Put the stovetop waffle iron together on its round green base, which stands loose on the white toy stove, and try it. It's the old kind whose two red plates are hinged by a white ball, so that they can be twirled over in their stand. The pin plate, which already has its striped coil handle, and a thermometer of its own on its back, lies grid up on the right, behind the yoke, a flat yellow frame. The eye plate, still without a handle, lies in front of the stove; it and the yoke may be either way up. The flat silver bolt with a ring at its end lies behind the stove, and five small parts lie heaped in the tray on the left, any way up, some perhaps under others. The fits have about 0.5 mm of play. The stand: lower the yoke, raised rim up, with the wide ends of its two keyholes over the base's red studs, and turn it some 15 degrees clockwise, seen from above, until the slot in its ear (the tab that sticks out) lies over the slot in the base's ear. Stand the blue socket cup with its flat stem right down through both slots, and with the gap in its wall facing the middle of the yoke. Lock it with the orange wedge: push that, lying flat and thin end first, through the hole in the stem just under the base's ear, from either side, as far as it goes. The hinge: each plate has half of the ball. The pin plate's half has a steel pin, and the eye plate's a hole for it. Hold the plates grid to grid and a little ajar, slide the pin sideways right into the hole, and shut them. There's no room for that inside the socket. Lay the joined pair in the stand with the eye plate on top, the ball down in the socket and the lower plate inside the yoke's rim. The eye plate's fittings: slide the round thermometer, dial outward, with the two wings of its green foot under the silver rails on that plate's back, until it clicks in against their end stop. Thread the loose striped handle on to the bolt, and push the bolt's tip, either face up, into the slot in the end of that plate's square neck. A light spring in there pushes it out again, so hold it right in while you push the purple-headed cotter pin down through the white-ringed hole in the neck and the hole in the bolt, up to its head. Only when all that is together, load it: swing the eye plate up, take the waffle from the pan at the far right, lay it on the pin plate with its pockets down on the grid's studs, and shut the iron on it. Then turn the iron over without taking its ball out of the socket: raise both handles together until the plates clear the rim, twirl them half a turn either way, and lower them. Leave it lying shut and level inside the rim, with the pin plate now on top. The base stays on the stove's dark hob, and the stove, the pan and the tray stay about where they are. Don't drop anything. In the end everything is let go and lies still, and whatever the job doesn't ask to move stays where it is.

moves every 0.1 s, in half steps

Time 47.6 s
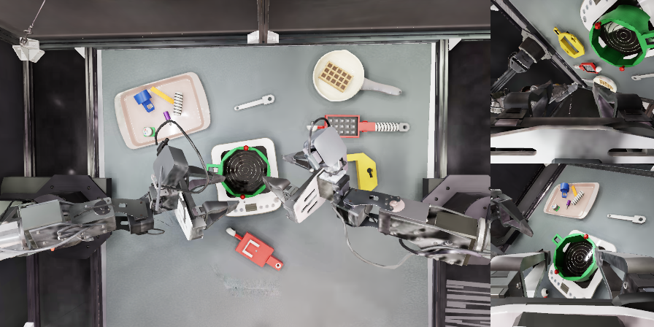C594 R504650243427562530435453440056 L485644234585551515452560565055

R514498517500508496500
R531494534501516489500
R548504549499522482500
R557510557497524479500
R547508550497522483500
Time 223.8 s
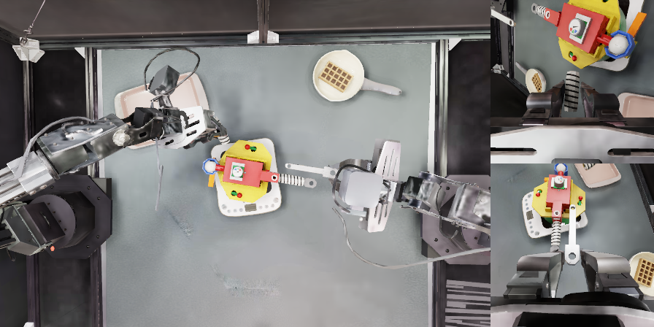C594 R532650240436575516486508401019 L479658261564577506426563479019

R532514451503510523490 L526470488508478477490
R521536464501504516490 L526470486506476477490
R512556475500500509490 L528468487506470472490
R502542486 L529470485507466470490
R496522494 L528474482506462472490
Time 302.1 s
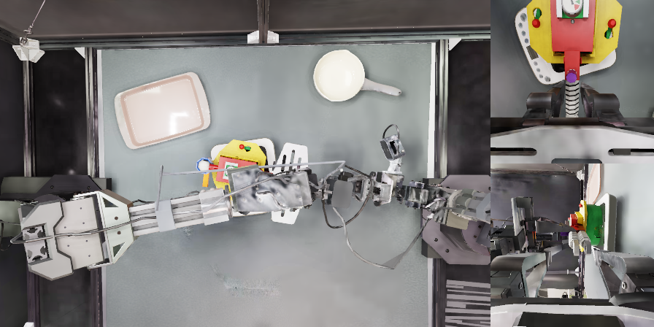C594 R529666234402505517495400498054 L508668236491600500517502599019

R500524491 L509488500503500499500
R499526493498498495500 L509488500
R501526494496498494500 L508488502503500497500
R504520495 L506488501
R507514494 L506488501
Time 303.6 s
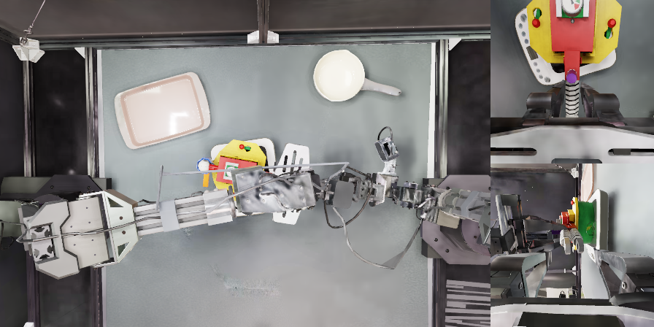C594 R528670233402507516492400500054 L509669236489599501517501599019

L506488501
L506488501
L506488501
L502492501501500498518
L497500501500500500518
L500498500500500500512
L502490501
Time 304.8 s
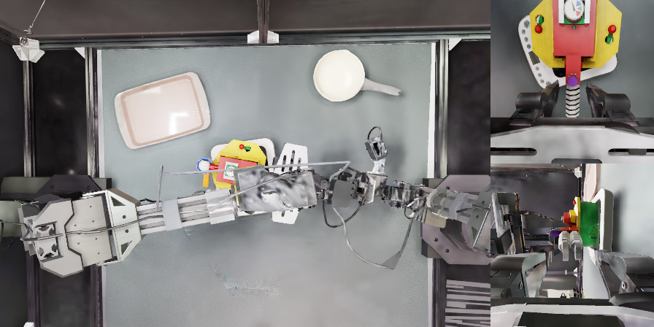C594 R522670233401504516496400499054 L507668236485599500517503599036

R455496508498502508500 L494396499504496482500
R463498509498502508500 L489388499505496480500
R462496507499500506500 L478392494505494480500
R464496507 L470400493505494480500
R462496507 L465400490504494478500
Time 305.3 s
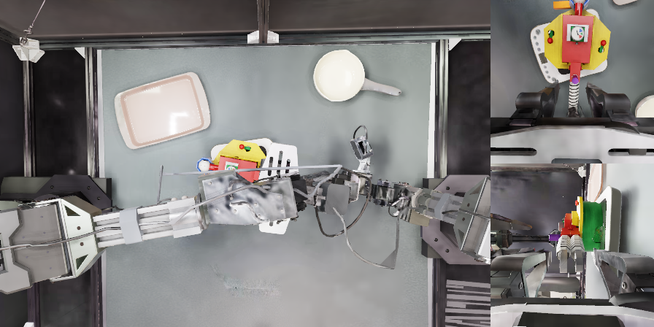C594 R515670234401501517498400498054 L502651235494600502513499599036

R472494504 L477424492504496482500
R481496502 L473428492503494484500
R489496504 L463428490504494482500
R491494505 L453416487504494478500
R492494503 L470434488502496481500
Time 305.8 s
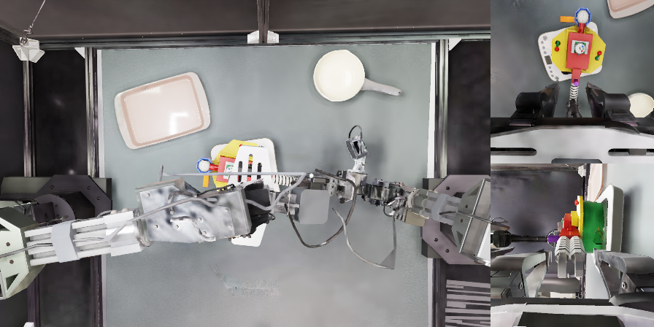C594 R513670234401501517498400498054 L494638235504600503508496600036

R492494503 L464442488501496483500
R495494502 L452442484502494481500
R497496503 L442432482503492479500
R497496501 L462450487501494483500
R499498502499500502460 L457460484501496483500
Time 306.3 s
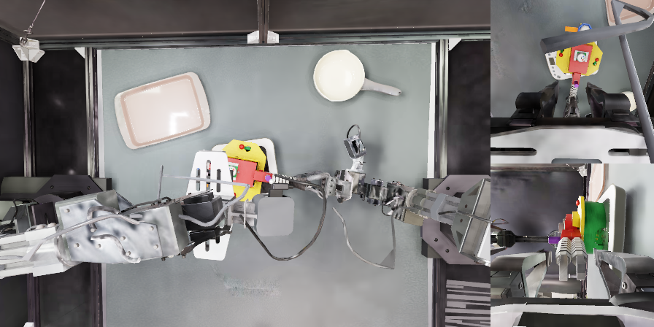C594 R512670235401501517499400499047 L484629233513599505502495600036

R500498500499500502460 L445462481502496481500
R500498500500500500460 L431454482501494478500
R499500502500502500462 L457466484501496483500
R499500502500500500462 L452476484500496485500
R500500500500500500462 L441484484501494483500
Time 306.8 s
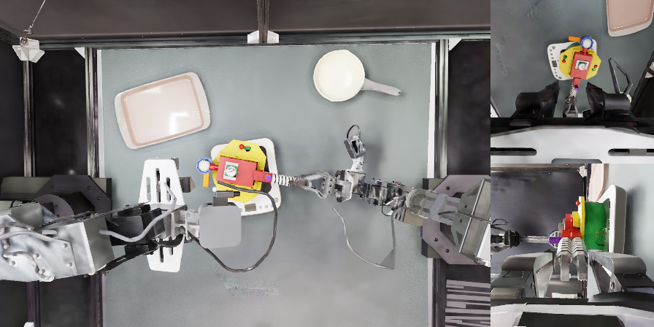C594 R512670235401500517499400499039 L471623231524597506497494600036

L428480480501492478500
L455484484500496485500
L454496485500496485500
L443508485499494484500
L430510481498492479500
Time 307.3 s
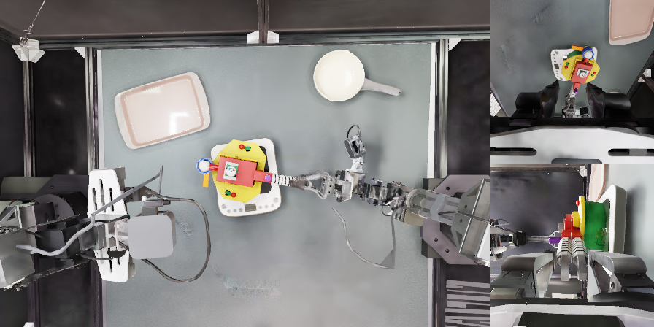C594 R512670235401500517499400499039 L457622228535593508491495599036

L453508487500496487500
L458518487500496487500
L449530485498494486500
L446534484499494484500
L461526489499496488500
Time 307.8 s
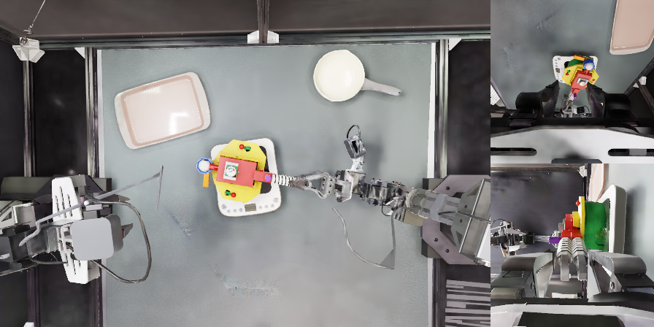C594 R512670235401500517499400499039 L444626225545589509486498599036

L476530491500498491500
L483534494499498493500
L487534494
L491528496499498497500
L494526495
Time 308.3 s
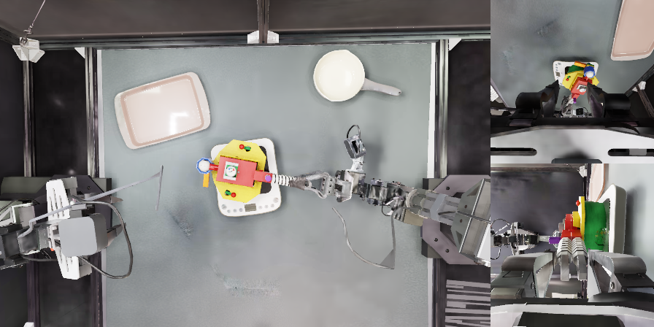C594 R512670235401500517499400499039 L439632224549587509484499599036

L495522496499498497500
L497518497
L497518497
L497516497499500497500
L497516497
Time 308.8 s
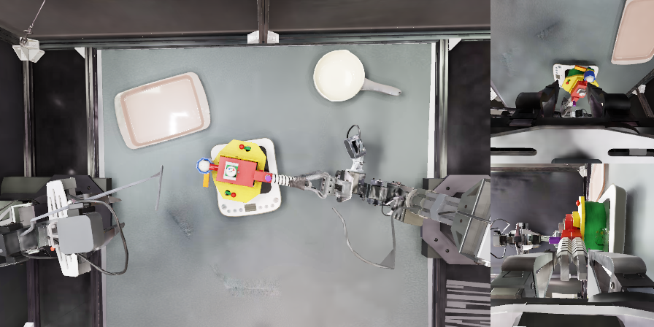C594 R512670235401500517499400499039 L437636223550586509483500598036

L501512498
L505506498
L507504499
L504504500
L507502499
L506502501
L504504500
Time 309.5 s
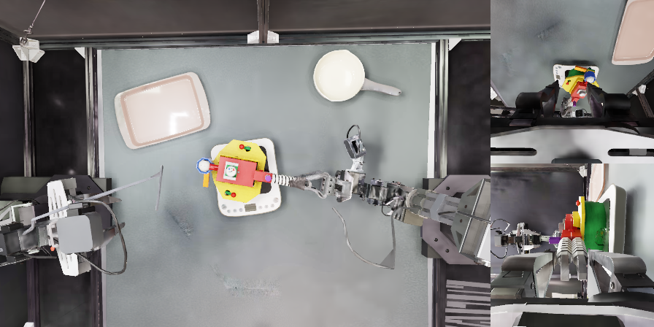C594 R512670235401500517499400499039 L436636223551586509483500598036

L504502500
hold
hold
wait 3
R501498498
R503494499499502497490
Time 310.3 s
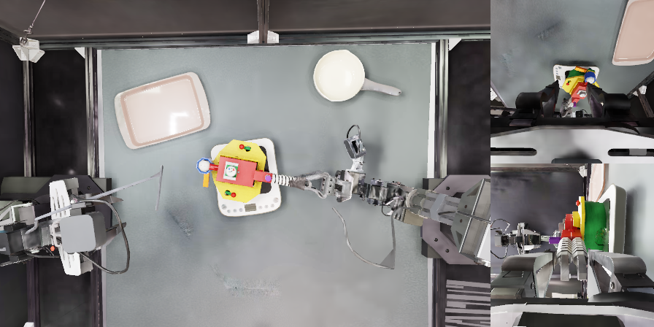C594 R512670235401501517499400499039 L437637223550586509483500598036

R503492497
R506490496497504497490
R511494496
R515496496
R517496497
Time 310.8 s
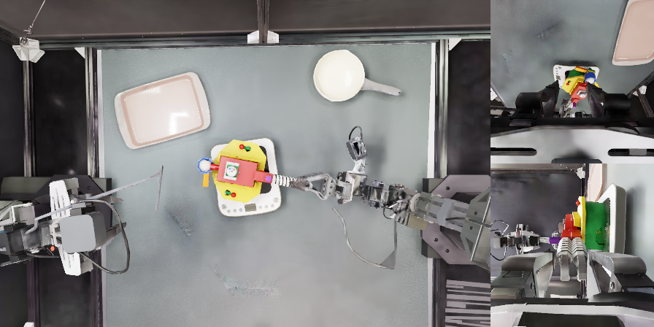C594 R512669234402503518497400500039 L437637223550586509483500598036

R520496496
R521496497
R520496494
R517496497
R512496497
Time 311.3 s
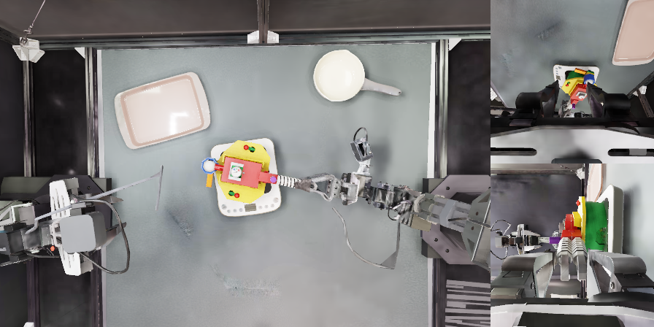C594 R515669234402503519497400501039 L437637223550586509483500598036

R510496498
R508496497
R507498499
R507496499
R507498499
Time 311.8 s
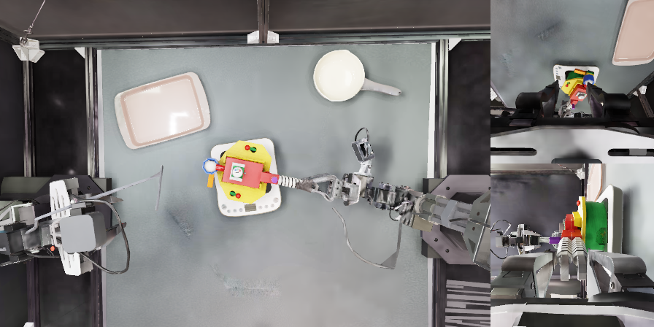C594 R515669234402503519497400501039 L437637223550586509483500598036

R503498497
hold
hold
hold
R498484499499500493490
R496472498498502486490
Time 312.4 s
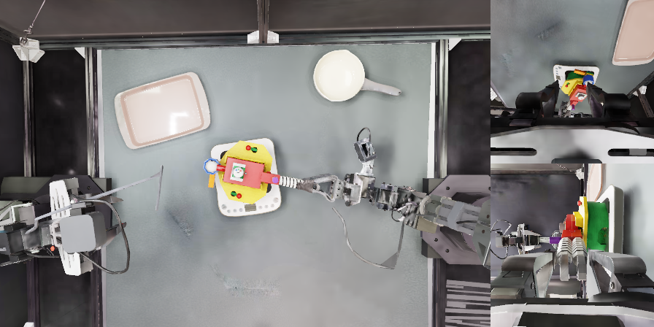C594 R516667233402505519495400501039 L437637223550586509483500598036

R495464497497500479490
R495462497496500476490
R494462499496500476490
R489464499494500475490
R485464500495500473490
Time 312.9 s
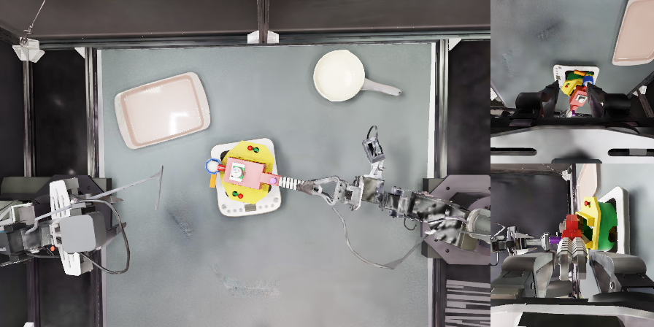C594 R516659233405523519477403504038 L437637223550586509483500598036

R481460502495500473490
R479458503495500473490
R477458503493500472490
R479470502507494479490
R484484501522490486490
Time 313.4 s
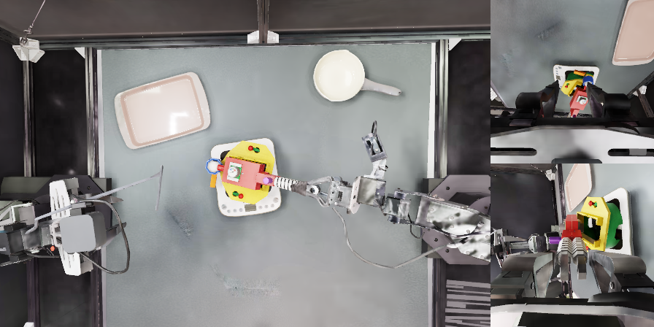C594 R514652234410540518460408504038 L437637223550586509483500598036

R488494501541482488490
R488496501552476489490
R488498501564470485490
R488496501571466484490
R488496501576466484490
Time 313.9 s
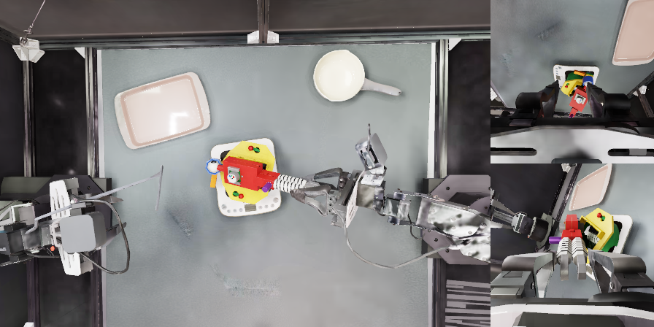C594 R514651234410540518456423453038 L437637223550586509483500598036

R489496499578464483490
R487496499576466484490
R487494499576466484490
R487494499576464484490
R487492500573466485490
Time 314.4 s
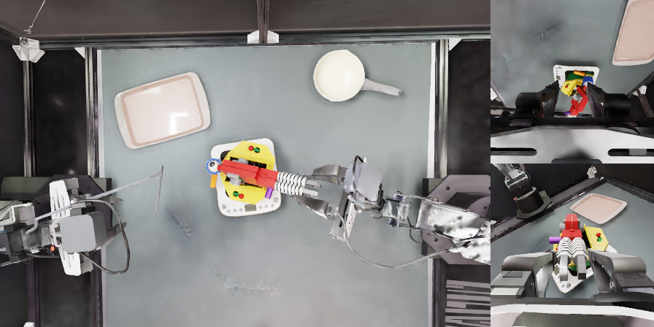C594 R514651235410540518470474408038 L437637223550586509483500598036

R486492498573466485490
R486494498576466484490
R486494498573466485490
R486494496573466485490
R486494496573464485490
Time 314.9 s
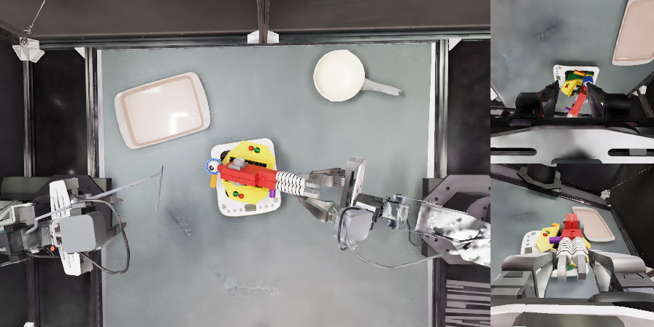C594 R514650236410540519498538407038 L437637223550586509483500598036

R486494496573464485490
R486496496573466485490
R487496494573466485490
R487496494572466487490
R489500495570466486490
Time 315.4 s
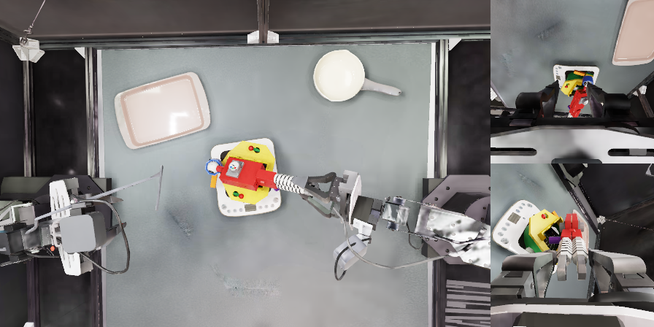C594 R513649235410540518527583451039 L437637223550586509483500598036

R489504495564470485490
R489504495557472487490
R489504495543478489490
R491504496533484491490
R491506496518492495490
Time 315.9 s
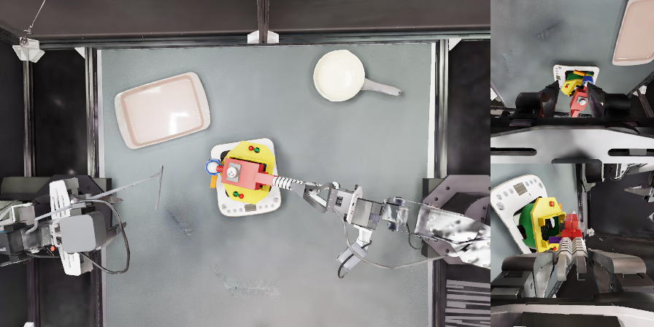C594 R513648235410540518539592493039 L437637223550586509483500598036

R491506496505496498490
R491506496
R488504497
R490506498
R490504498
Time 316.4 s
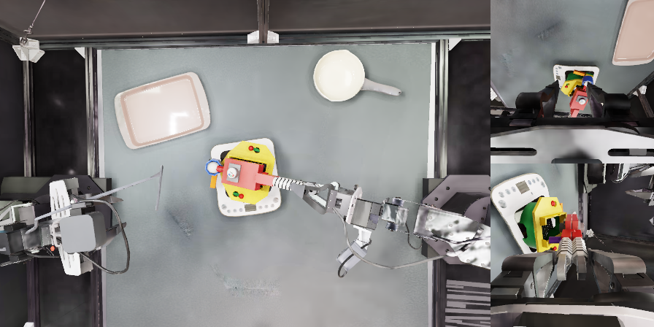C594 R513649235410540518540592495038 L437637223550586509483500598036

R490500498
R493502497
R495500497
R496500498
hold
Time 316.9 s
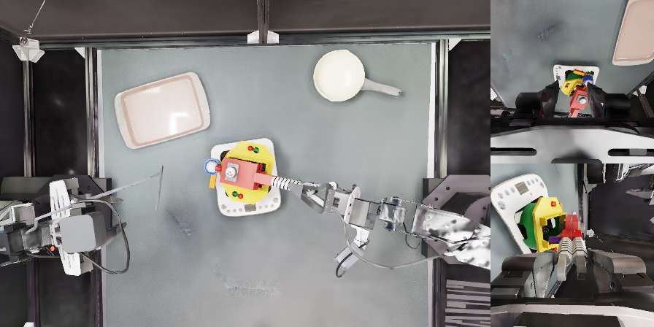C594 R512649235410540518540592493038 L437637223550586509483500598036

hold
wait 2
R505512498501500507490
R510524498502500514490
R516536499504498524490
R521546498505498527490
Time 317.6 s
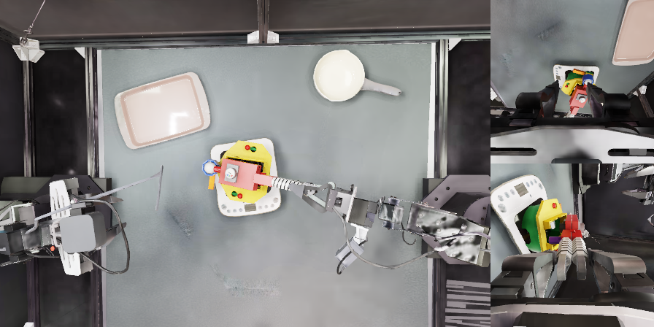C594 R512653234406531517530595494039 L437637223550586509483500598036

R522546501506498529490
R522546501505498527490
R518528504502500519490
R516524503503500512490
R514524502504500511490
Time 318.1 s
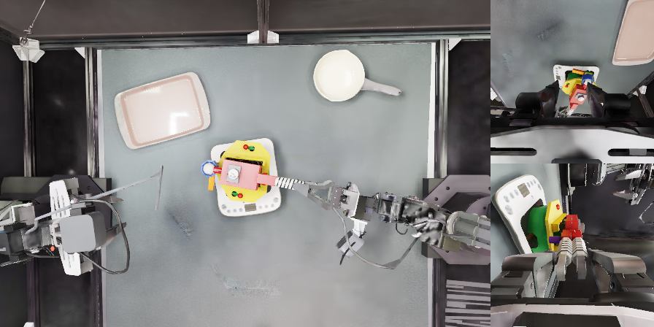C594 R514660234402514517514599497039 L437637223550586509483500598036

R514522502504500511490
R516520503503502508490
R514518502504502506490
R516520503504502506490
R513520500504500506490
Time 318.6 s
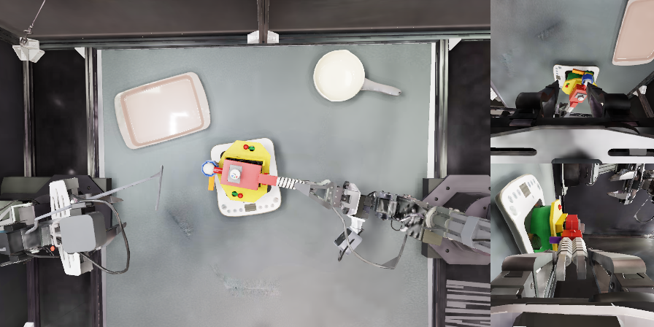C594 R515663234402505517505600499039 L437637223550586509483500598036

R513520501502500505490
R512522503502500505490
R513526501503500503490
R513522501
R512518503
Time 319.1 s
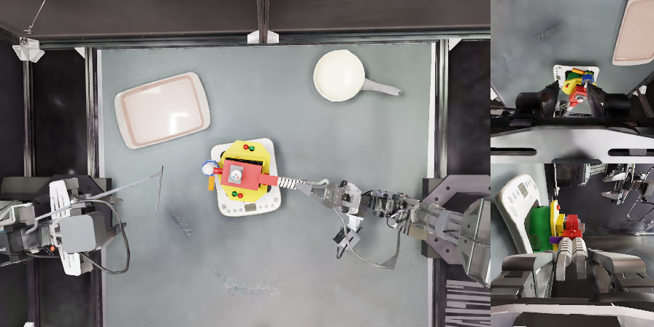C594 R515665234402497517497600500039 L437637223550586509483500598036

R512518503501502494490
R512518503501502494490
R512516503501502494490
R512516503500500491490
R513516501500500491490
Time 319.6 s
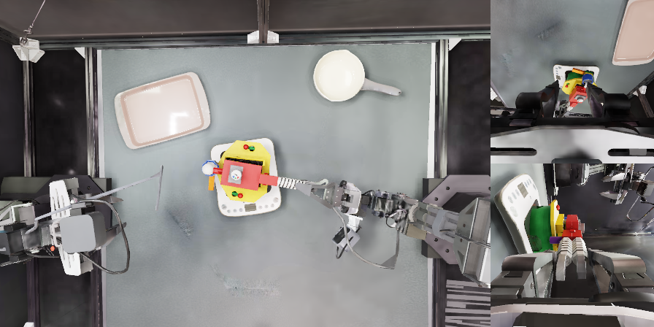C594 R515665233402496517496600500039 L437637223550586509483500598036

R514516504500502491490
R512516503500502491490
R504500500498500490490
R497484497497500488490
R499476497496500485490
R503472499497500483490
R506470501498500481490
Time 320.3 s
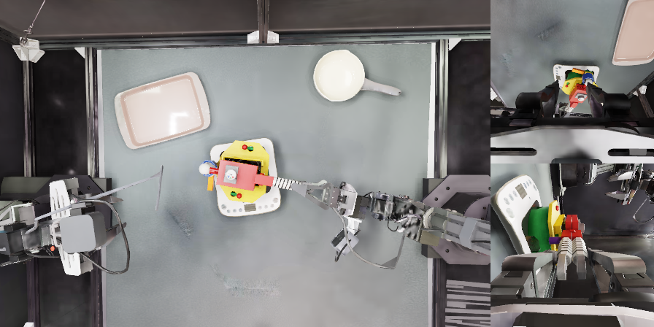C594 R512661233402506517506600498039 L437637223550586509483500598036

R507470499498500481490
R509480500499500488490
R510492498
R510498498
R509498500
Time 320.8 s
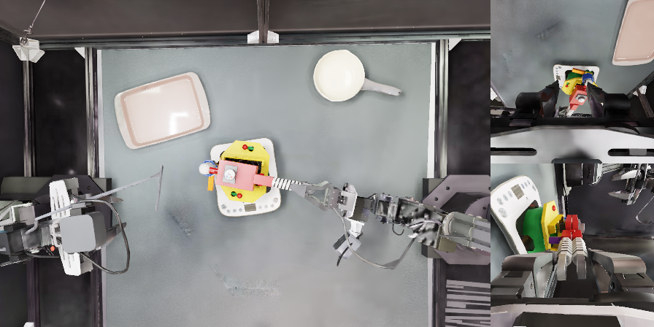C594 R512658234402512517512599497039 L437637223550586509483500598036

R510500498
R509500500
R509500500
R507500499
hold
